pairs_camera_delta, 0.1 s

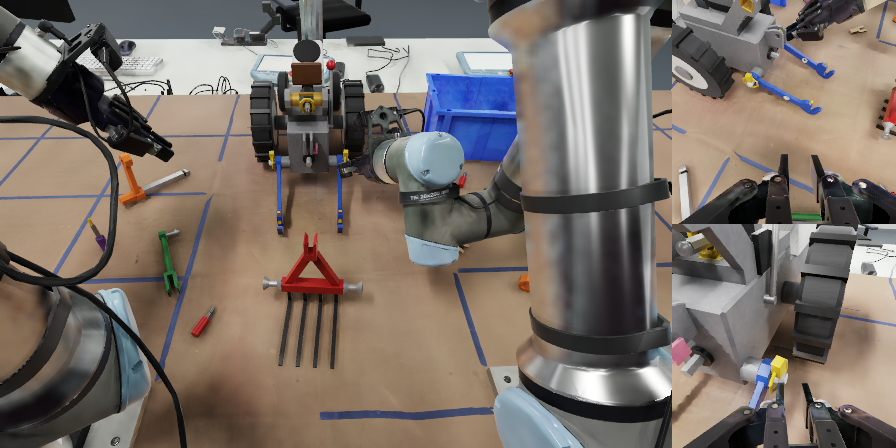R 42 -125 826, -32 -12 94, 93 -25 28, 18. L -274 -119 618, 54 40 74, 43 62 -66, 22. Camera 562, 1 -71 -70

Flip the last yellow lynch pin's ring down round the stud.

R: position x=+4 y=+0 z=-1 grip=-1 | L: position x=-4 y=-2 z=+3 rotation rx=-2.0 ry=-0.7 rz=-1.4 grip=+1
